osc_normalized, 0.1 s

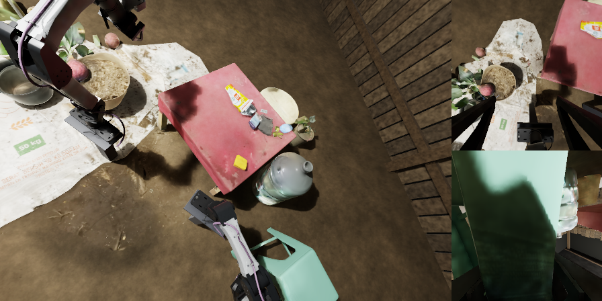R -22 -680 226, 93 -31 -18, 34 93 17, 49. L 277 352 682, 48 1 -88, 0 -100 -1, 90. Camera -200 -163 1264, 48 -4 -88, 52 -79 32

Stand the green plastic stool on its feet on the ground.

[0.001, 0.004, -0.003, 0.000, 0.000, 0.000, -1.00, 0.000, 0.000, 0.000, 0.000, 0.000, 0.000, -1.00]
